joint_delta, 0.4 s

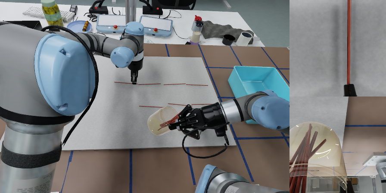R joints 60 -110 144 -82 -41 39, 289 -151 169, -1 87 -50, -100 -1 1, 4. L joints -112 -133 -78 -58 89 -107, 626 -22 35, 0 0 -100, 100 -9 0, 2. Camera 4 2 711, 61 -9 -79, -5 -100 7

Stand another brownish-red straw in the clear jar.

R500500500500500500496 L494511511430447546499
